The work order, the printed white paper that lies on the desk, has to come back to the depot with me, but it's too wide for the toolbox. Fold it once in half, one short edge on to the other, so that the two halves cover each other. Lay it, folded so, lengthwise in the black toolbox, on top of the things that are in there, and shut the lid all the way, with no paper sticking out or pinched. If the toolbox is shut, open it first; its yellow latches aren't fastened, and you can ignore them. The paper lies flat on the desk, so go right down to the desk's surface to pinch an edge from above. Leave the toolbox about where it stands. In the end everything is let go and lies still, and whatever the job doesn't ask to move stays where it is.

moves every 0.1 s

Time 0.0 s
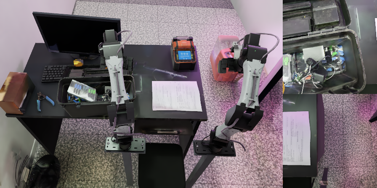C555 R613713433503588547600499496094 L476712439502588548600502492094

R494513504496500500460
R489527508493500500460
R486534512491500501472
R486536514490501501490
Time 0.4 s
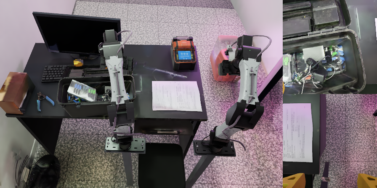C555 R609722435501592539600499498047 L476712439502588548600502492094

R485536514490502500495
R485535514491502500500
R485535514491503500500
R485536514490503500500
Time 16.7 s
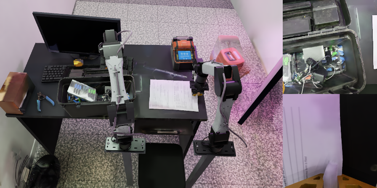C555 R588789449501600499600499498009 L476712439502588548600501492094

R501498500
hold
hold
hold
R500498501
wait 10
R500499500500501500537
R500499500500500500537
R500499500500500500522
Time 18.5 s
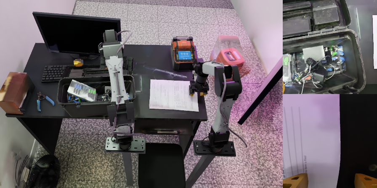C555 R588789449501600499600499498044 L476712439502588548600501492094

hold
hold
hold
R501496500499502501500
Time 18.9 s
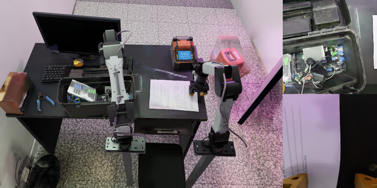C555 R588789449501600499600499498044 L476712439502588548600501492094

R502493500499504501500
R504492502500504501500
R505491506502503501500
R506491507502503501500
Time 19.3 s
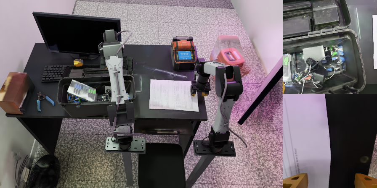C555 R590788447502600497600498495044 L476712439502588548600501492094

R506491507502502501500
R504492507
R501493508
R499494508
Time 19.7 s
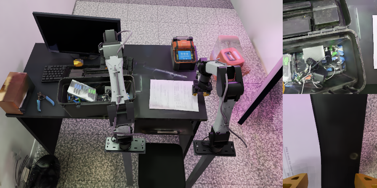C555 R592787447501600497600498492044 L476712439502588548600501492094

R498495508
R498495507
R498495507
R498496505
R498498503
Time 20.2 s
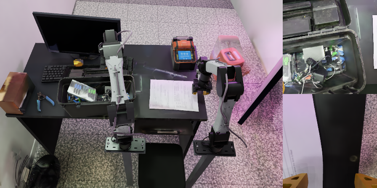C555 R592785449501600499600499492044 L476712439502588548600501492094

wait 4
R498503500
R496505500
R496505499
R496508499500499500500
R496511499
R496514498
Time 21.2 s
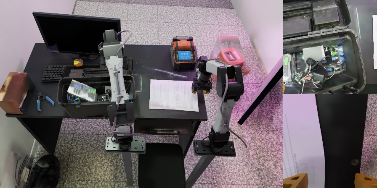C555 R592785450500600501600500493044 L476712439502588548600501492094

R496517495
R496520492497499500500
R497522489495499500500
R497524488494499500500
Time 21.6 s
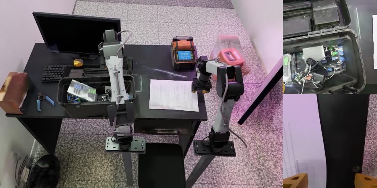C555 R591786452500600504600500493044 L476712439502588548600501492094

R497526488494499500500
R498525487494499499500
R498523486494499499500
R498520487494499499500
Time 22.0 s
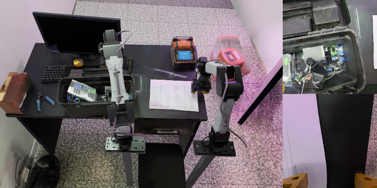C555 R591788452500600504600501493044 L476712439502588548600501492094

R498519488495499499500
R498519488494499499500
R498519487494499499500
R498515489495499499500
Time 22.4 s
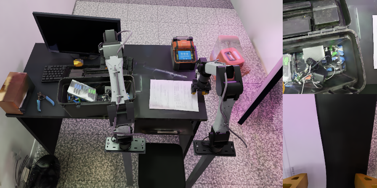C555 R591789451500600503600500493044 L476712439502588548600501492094

R500500500500500500500
hold
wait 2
R500500500500500500460
R500501500500500500460
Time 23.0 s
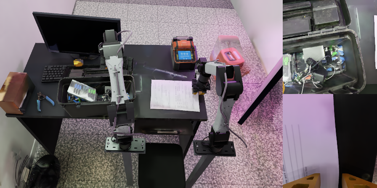C555 R590789451497600503600503493014 L476712439502588548600501492094

R504501500500500498481
R504502500500500498493
R503502499500500498493
R503502499500500498493
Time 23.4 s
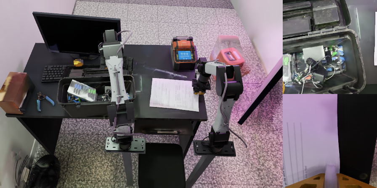C555 R590789452498600503600502493008 L476712439502588548600501492094

R502502499
R501503499
R501505499
R501505499
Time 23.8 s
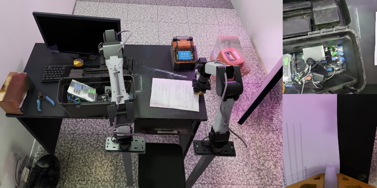C555 R591789452499600503600501493008 L476712439502588548600501492094

R500500500
hold
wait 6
R498482501
R496465501
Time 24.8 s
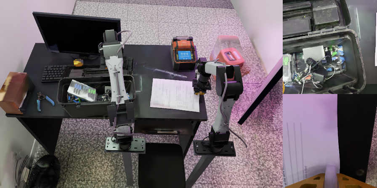C555 R591788450500600499600500493008 L476712439502588548600501492094

R488451507503500501493
R480441514507500502493
R471437516509501503493
R466437516510502503493
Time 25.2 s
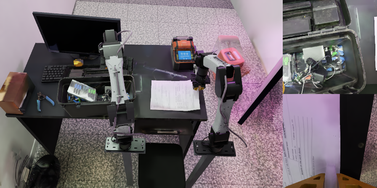C555 R586774451502600497600498496008 L476712439502588548600501492094

R461444515509502503493
R458448513508503503493
R470463510507503504493
R483479507505504503493
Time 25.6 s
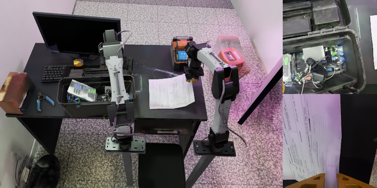C555 R575762454501600502600499497008 L476712439502588548600501492094

R494491502502504503493
R496492503502503503493
R496492503502502503493
R496492503502502503493
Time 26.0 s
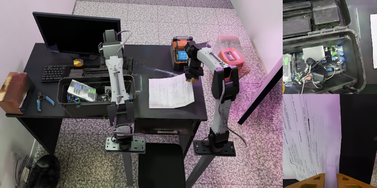C555 R575761454501600503600499495008 L476712439502588547600501492094

R496493502502502503493
R497495501
R498496500
R498496500
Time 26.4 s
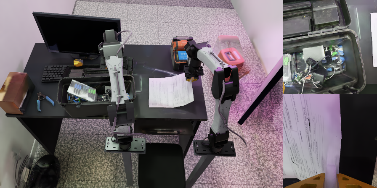C555 R575760454501600503600500493008 L476712439502588547600501492094

R499496500
R499496500
R500496500
R500497500
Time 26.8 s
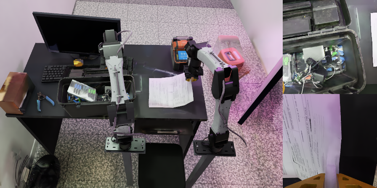C555 R574760454500600503600500493008 L476712439502588547600501492094

R500497500
R500497500
R501498500
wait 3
R486494501
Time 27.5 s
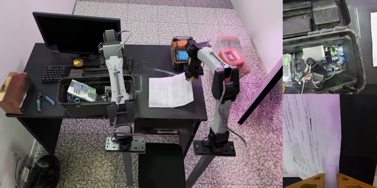C555 R574759454499600504600501493008 L476712439502588547600501492094

R473487503500499499493
R469488505
R465499507498499498493
R464510506495500497493
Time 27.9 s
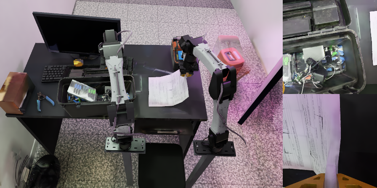C555 R564751456498600507600502496008 L476712439502588547600501492094

R467515505495501497493
R465516505496501497493
R463517505497501497493
R467519505497501497493
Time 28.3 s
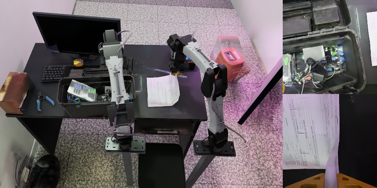C555 R551751457498600506600503497008 L476712439502588547600501492094

R467525504496501496493
R467528505496501496493
R470528505497501496493
R470534503497501496493
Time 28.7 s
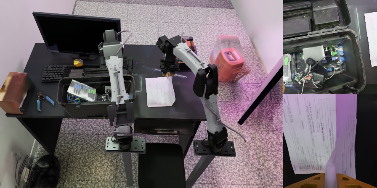C555 R540755459497600505600503498008 L476712439502588547600501492094

R470537503497502496493
R475537501497502495493
R476545500497501495493
R478554501496501495493
